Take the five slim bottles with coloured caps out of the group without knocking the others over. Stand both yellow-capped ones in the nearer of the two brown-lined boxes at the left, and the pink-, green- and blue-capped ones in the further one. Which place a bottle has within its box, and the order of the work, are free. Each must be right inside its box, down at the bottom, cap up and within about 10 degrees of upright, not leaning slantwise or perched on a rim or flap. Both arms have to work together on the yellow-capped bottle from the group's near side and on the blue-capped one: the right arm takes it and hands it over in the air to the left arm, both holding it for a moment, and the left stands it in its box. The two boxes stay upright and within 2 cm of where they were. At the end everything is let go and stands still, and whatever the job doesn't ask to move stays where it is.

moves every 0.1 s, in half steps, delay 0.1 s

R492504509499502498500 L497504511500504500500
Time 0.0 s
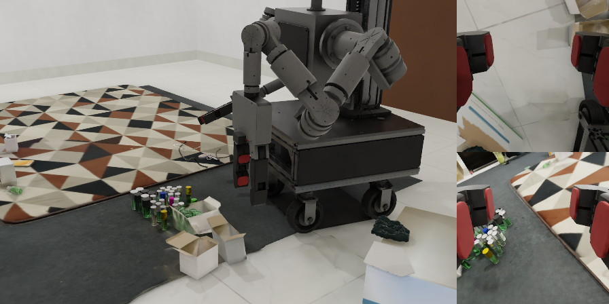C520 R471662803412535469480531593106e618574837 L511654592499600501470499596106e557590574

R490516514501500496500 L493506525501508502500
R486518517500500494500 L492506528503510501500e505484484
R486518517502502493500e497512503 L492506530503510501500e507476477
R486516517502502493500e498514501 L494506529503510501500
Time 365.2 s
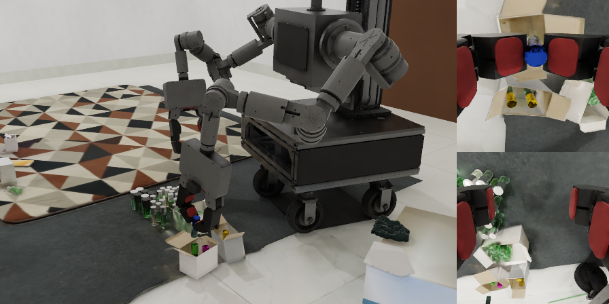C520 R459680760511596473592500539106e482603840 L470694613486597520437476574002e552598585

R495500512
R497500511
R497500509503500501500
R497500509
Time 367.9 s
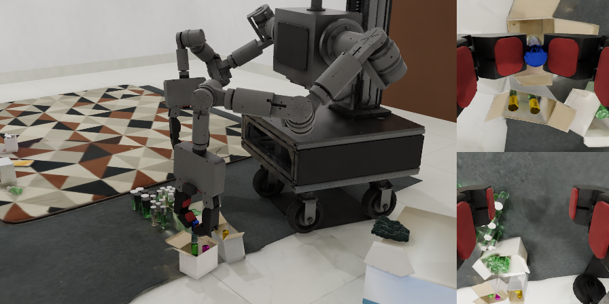C520 R458680767509598480592500539106e482604839 L469699612494599509431489572002e544593594

L497518499492496494499
L498524501496498495499
L498528501497498497499
L498520501497498497499
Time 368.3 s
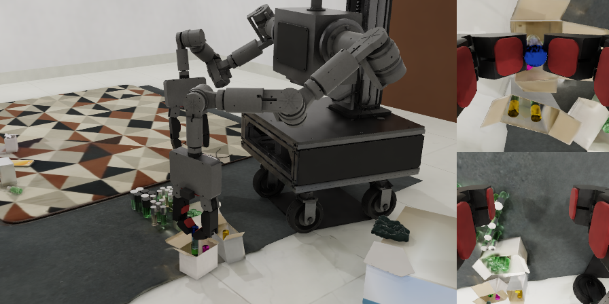C520 R458680767509598480592500539106e482604839 L469704611498600504428496570002e539590601

L498520501
L498524501
L500528500
L498526501
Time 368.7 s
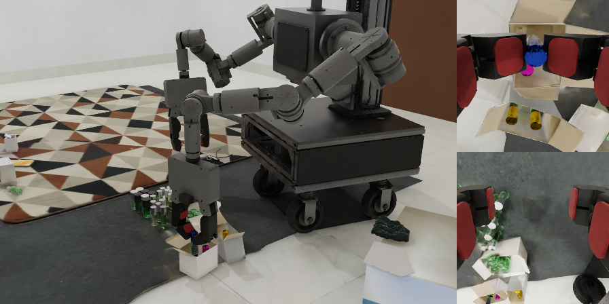C520 R458680767509598480592500539106e482604839 L469708611499600503428497569002e537588605

L499526503
L500528500
L500524500
L500504500498500501514
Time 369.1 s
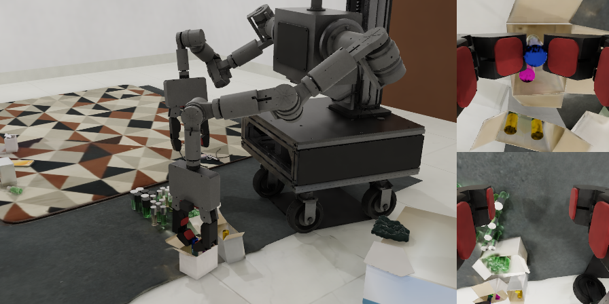C520 R458680767509598480592500539106e482604839 L469714611500600503428498569002e536588607

L500486500498500501508
L500482500500498500515e501494489
L502484499500498500513e499490490
L501484497500500500508
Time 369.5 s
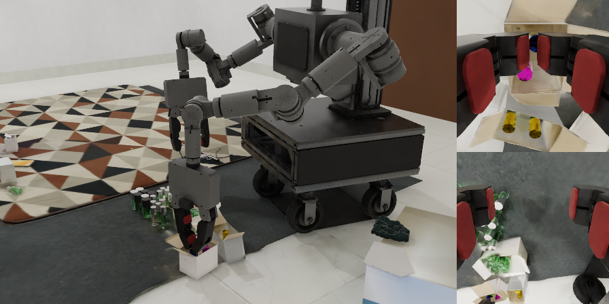C520 R458680767509598480592500539106e482604839 L469712612499600502428498569020e536589606

L500484500500500500510e499494498
L500478500500500500521
L500474500500500500510
L499466498500500500522
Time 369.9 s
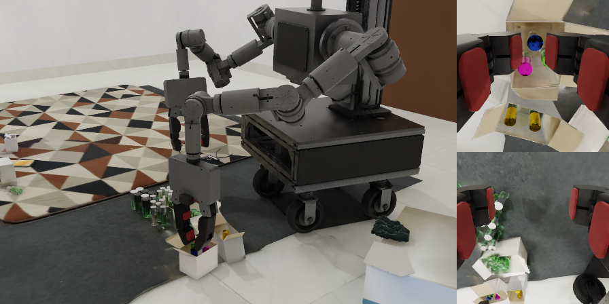C520 R458680767509598480592500539106e482604839 L469708612499600502428498570030e537588603

L502458499499500498538
L502450499499500498540
L500446500500500500540
L500468500501500502528
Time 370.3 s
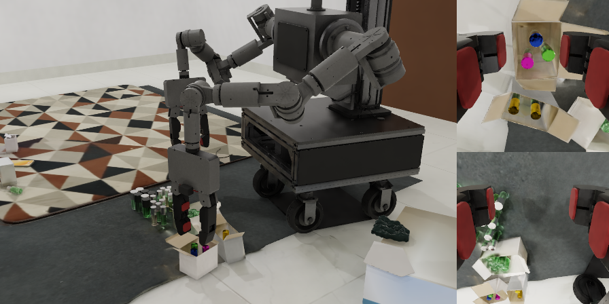C520 R458680767509598480592500539106e482604839 L469699612500600502428498570089e536585602

L499490498500500500511
hold
hold
hold
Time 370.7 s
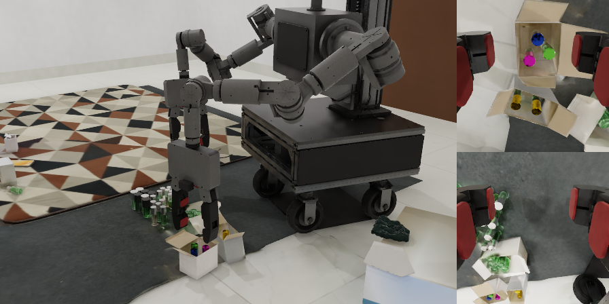C520 R458680767509598480592500539106e482604839 L469696611500600502428499569106e537584600

hold
hold
hold
L511474496
L524448495
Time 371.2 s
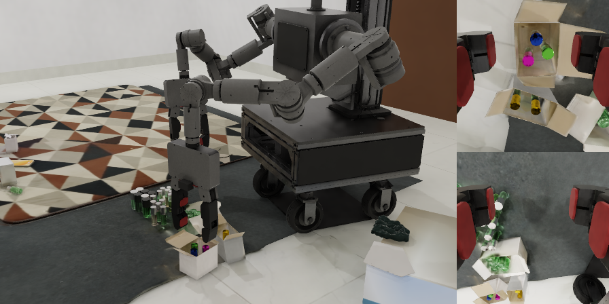C520 R458680767509598480592500539106e482604839 L469695612500600502428498570106e537584600

L531438492
L530438489
L529436491
L529436491
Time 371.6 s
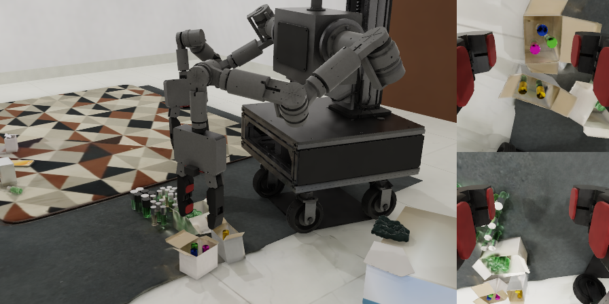C520 R458680767509598480592500539106e482604839 L474682611499600502428498570106e540584593

L517462495
L507490496
hold
hold
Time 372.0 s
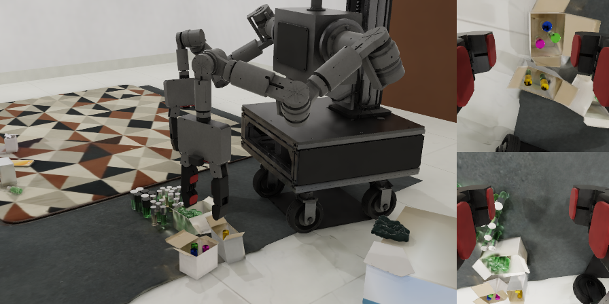C520 R458680767509598480592500539106e482604839 L477676609499600502428498570106e541583590

hold
hold
hold
hold
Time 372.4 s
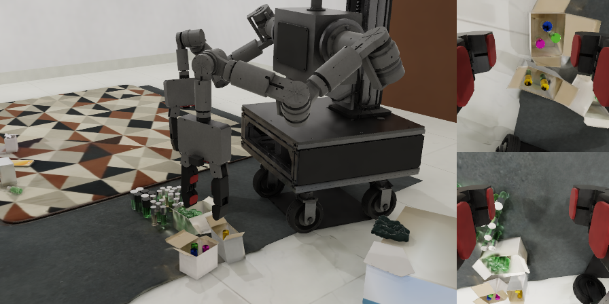C520 R458680767509598480592500539106e482604839 L477676609499600502428498570106e541583590

hold
hold
hold
hold
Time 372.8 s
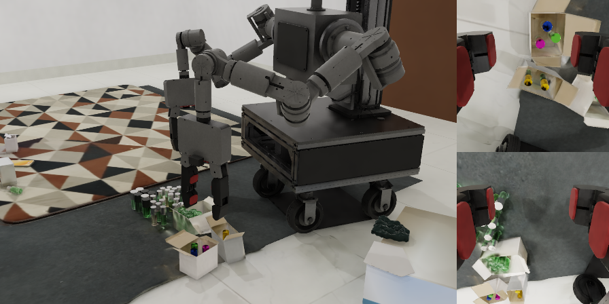C520 R458680767509598480592500539106e482604839 L477676609499600502428498570106e541583590

hold
hold
hold
hold
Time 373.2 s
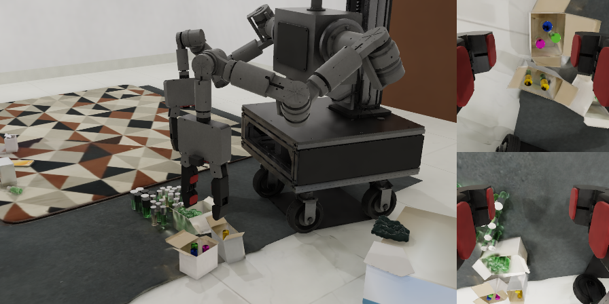C520 R458680767509598480592500539106e482604839 L477676609499600502428498570106e541583590

done
